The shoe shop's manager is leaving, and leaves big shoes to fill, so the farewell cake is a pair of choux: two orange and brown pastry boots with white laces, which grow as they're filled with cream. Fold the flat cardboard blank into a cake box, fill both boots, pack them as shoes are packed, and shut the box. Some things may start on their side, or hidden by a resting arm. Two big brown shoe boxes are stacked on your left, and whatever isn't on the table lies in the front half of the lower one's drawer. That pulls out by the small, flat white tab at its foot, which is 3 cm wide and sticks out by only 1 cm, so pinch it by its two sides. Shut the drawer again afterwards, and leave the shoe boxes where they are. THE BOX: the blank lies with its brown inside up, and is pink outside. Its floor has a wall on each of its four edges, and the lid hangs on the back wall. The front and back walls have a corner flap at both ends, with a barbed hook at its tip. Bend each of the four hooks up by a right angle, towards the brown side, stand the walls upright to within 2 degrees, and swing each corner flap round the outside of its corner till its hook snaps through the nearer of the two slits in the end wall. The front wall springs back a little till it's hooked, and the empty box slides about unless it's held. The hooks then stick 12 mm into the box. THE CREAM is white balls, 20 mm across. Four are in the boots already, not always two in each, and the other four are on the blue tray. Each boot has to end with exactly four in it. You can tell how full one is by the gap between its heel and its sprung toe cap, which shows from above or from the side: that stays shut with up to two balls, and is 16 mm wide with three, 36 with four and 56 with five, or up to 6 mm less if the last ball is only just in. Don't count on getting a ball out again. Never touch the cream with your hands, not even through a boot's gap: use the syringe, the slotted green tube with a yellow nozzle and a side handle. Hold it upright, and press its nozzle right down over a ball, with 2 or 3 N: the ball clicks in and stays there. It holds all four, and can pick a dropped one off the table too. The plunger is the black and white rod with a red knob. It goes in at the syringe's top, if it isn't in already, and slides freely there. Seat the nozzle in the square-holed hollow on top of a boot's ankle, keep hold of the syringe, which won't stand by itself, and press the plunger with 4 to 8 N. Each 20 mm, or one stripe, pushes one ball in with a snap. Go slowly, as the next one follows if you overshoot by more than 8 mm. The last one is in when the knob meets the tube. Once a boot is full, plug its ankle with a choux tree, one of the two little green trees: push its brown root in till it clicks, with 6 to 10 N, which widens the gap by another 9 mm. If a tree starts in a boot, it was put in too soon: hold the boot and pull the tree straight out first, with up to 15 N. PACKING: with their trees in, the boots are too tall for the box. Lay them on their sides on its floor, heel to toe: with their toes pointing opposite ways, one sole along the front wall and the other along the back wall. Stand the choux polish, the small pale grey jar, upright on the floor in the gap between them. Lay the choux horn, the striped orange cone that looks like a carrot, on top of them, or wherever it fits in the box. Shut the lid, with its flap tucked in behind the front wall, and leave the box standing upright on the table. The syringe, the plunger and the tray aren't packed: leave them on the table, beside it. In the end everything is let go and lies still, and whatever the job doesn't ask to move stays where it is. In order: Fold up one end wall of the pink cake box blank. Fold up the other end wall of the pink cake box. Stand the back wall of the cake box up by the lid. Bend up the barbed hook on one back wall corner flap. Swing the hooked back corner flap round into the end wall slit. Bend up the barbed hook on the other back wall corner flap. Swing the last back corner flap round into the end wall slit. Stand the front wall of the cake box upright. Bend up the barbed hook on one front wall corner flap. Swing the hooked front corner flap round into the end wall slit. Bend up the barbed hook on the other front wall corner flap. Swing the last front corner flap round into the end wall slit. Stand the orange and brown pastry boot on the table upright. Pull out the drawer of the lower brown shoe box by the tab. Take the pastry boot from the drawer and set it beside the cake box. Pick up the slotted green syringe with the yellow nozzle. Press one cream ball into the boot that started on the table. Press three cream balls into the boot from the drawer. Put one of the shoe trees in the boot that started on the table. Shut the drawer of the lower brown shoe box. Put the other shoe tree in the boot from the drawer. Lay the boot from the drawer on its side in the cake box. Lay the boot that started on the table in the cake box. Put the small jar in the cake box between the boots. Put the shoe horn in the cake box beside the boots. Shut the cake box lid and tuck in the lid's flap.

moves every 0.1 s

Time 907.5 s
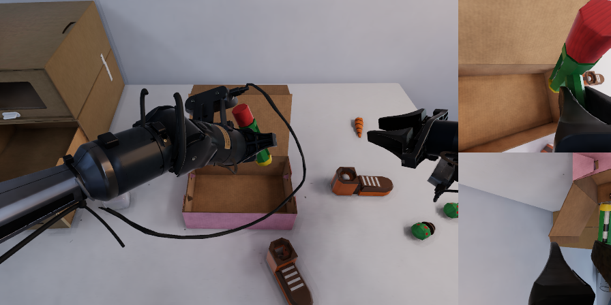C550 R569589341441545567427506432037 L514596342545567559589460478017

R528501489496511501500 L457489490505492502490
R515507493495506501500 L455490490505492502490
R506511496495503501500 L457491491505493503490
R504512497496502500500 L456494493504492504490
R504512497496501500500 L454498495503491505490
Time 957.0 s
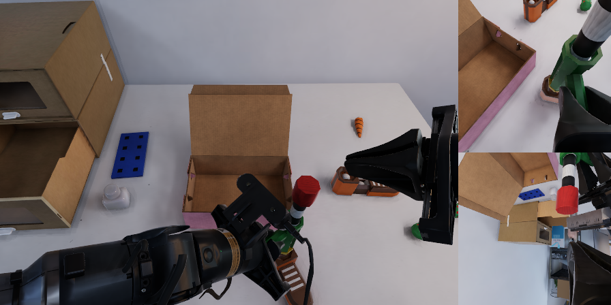C550 R534560298431556546452512413000 L524608296559570539554501416017

L501497502
L501498502
L501498502
L501498502
R500500500500500500500 L502504502
L502511502
R489510504498497501500 L501514502
R479521507495494501500 L499515501
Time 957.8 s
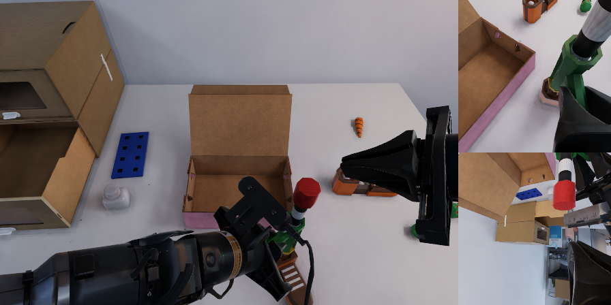C550 R531561298429556543455511411000 L525610296561569539554501416017

R473529512494492502500 L499513501
R482523511496496501500 L499509501
R489522509498498500500 L498509501
R491524507499498500500 L498510501
R494525505 L498509501
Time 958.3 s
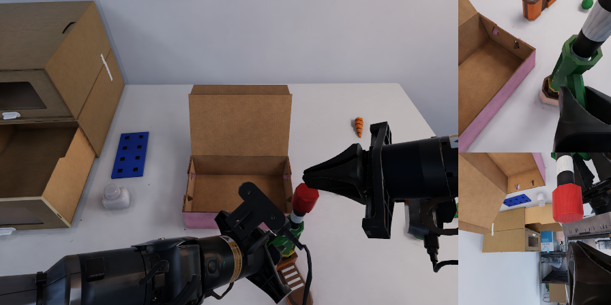C550 R525572301426558533461503408000 L526613297561569540554501416017

R497526504 L498507501
R501531502498500498500 L497506501
R503537501495500495500 L496505501
R504539499493499494500 L496505501
R506541497492498492500 L496505500
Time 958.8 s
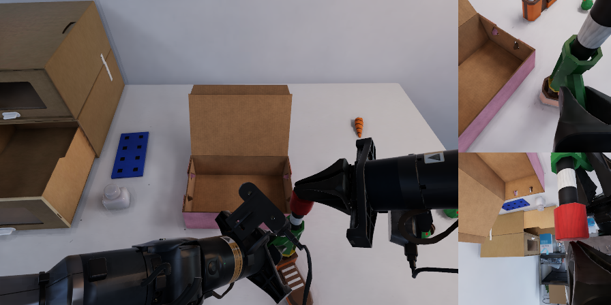C550 R523578302425558532462502408000 L526613297561568540554500416017

R507542496492498492500 L496506500
R507542495493498492500 L496505500
R505528498499500496500 L497505500
R504515500503501500500 L496506500
R507526498499500496500 L497505500
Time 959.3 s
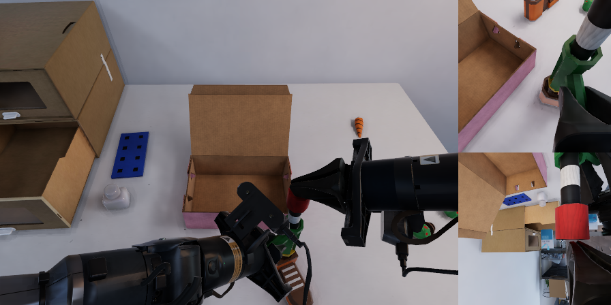C550 R522578303423554535461503408000 L526613297561568540556499417017

R508537495494499492500 L497505500
R510548493491498489500 L497505500501502503490
R511556492489497487500 L497505500501502503490
R511557493490497488500 L497505500501502503490
R511558492490497488500 L497505500501502503490
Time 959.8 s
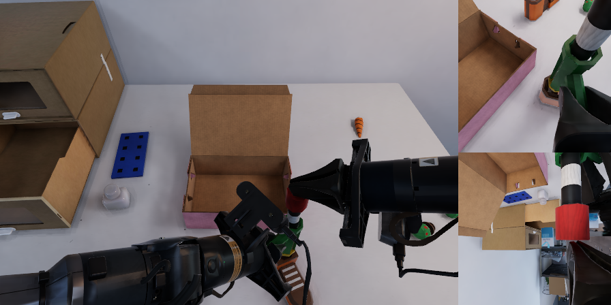C550 R522578303422552536460504408000 L526613297561568540556498417017

R509545495495499492500 L497505499501502503490
R507532498499500496500 L497505499502502503490
R509543496496499492500 L497505499502503503490
R512553493491498488500 L497505499502503504490
R512557491489497486500 L499503499503503503490
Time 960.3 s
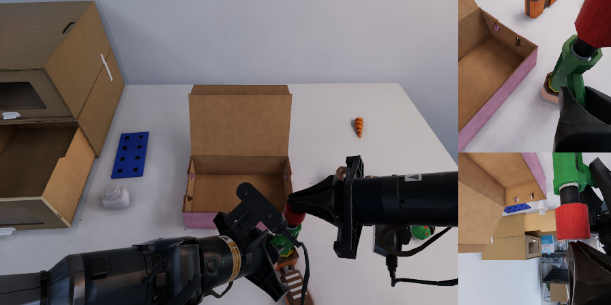C550 R523589303425557533461501408000 L525614297560569539555499417017

R510545493492497489500 L499502499
R507533493494498492500
R506527494496498494500 L499501499
R506527494497498494500
R505520496500499496500 L499501500
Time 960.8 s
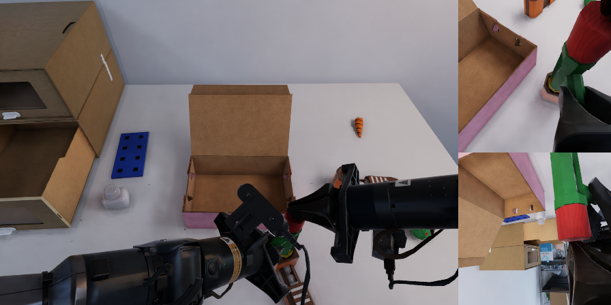C550 R523593302426560530462500407000 L525615297560569540555500416017

R504515497501500498500 L499501499
R503511497501501500500
R503509497501501500500 L499501499
R503509498501501499500 L498501499
R503507499502501499500 L499501499
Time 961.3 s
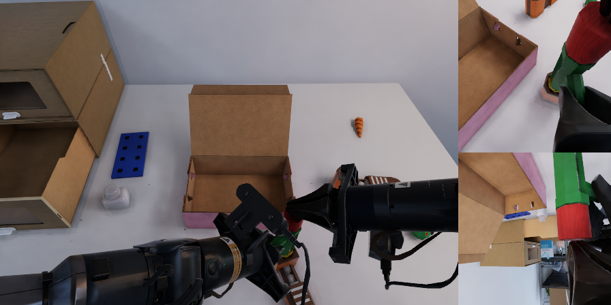C550 R523593303425557532462502408000 L525614297560569540556499417017

R503505498 L499502498
R504502498 L498502498
R504500498 L498502498
R504501498 L498502498
R504501498 L498502498
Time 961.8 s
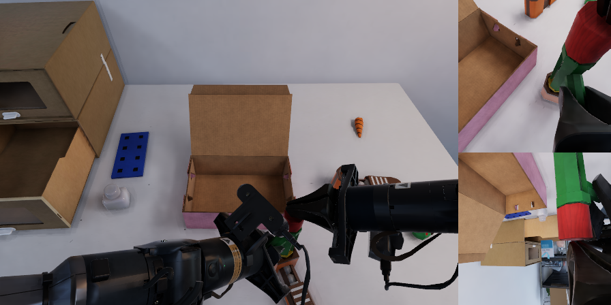C550 R523592303425557533461502408000 L525615297560569540555500417017

R503501499 L498502498
R503501499 L498502498
R503501499 L498502499
R504501499 L498502499
R504501499 L498502498
R503501499 L498502499
R503501499 L498502499
R503501499 L498502499
R504501499 L498502498
R504501499 L498502499
R503501499 L498502499
R509487497 L498502499
R515474494 L498502499
R514475494 L498502499
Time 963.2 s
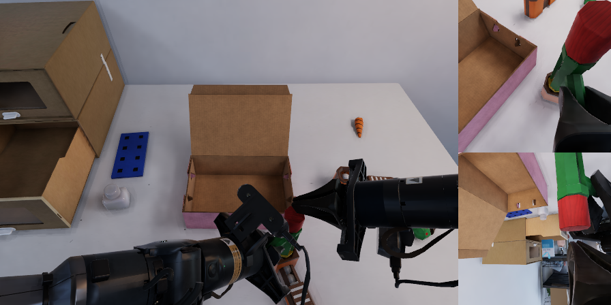C550 R525588302426558533461502408000 L525615297560569540555501416017

R517473491502502498500 L498502499
R522471490503504497500 L498502499
R519477491503504498500 L499502499
R521477490504504497500 L499502499
R525475489504506496500 L499501499
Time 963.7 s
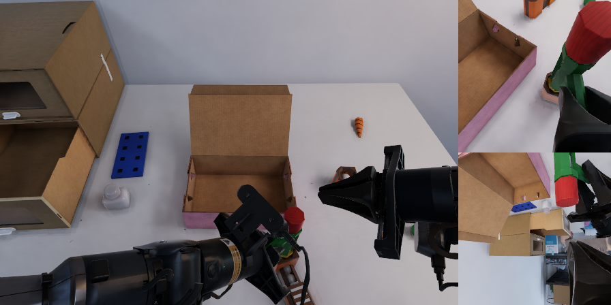C550 R532578300428558539456506410000 L525615297561569540554501416017

R521480491504505496500 L499501499
R512489492519490489500 L498487499
R505497495534477481500 L498473499
R503499498547467474500 L497471499494495499490
R503499499551463472500 L497474498490491496490
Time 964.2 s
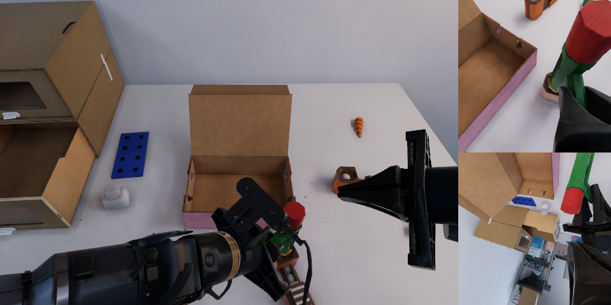C550 R536574297429557542482543411000 L524610296559571539556499417017

R503499499552463472500 L495484497485487494490
R503499499552462472500 L493490497483485493490
R502499498552462472500 L492492498482483493490
R502499498552462472500 L493492498481482492490
R502500498552462472500 L493492498481482492490
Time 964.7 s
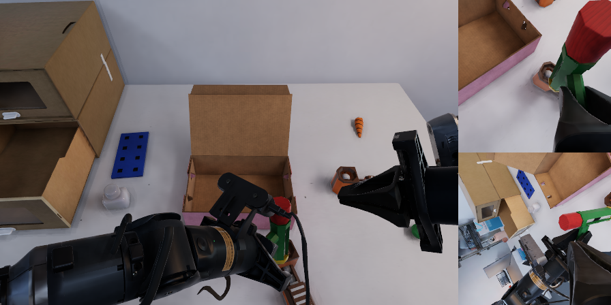C550 R536575297426554541544584468000 L521608296556575534571477433017

R503500498553462471500 L493491498481482492490
R503500498553462471500 L493491498482482492490
R503500498552462472500 L494491498482482492490
R503501499552462472500 L494492498481483492490
R503501498552462472500 L494492497481483492490
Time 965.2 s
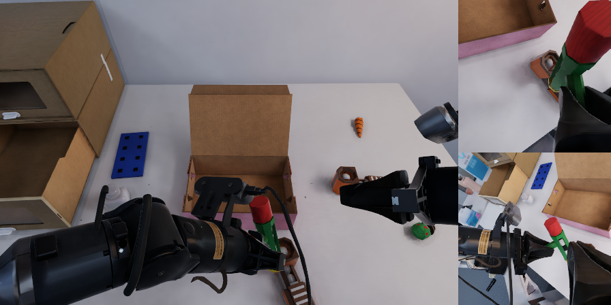C550 R537575297424554537565554554000 L517608296555579528581458460017

R502501498552462472500 L494493497481483492490
R502501498551462472500 L494494497481482492490
R510509500535475475540 L494495497481482493490
R517517503519488478540 L493497496481483494490
R523523505508498479540 L493499495480483494490
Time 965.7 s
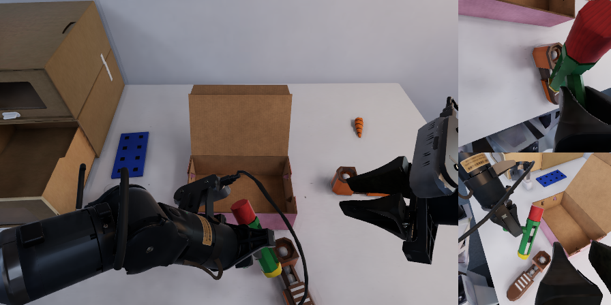C550 R540578298429560536543497590039 L514608297555581521583445493017

R526525506504501480524 L493501495480484494490
R527525508503502480510 L492503494480484495490
R527525509503501480500 L492504494480484495490
R526525509503501480500 L492504494479483495490
R526525509502500480500 L493504493479483495490
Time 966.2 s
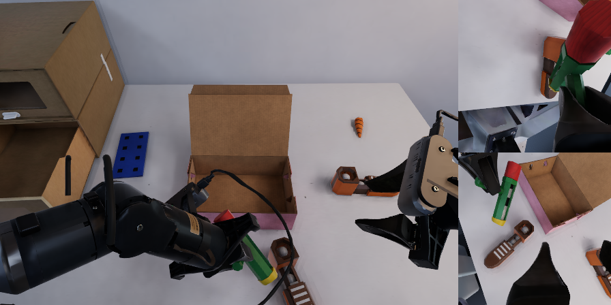C550 R549586300447576538541483590055 L509612297556582513577442527017

R527526510501500480500 L493505493479484496490
R527527510501499480500 L493506493479484496490
R527527510500499480500 L493507493479485496490
R527526509500498480500 L493508492478485496490
R528526509500498479500 L494509492478485496490
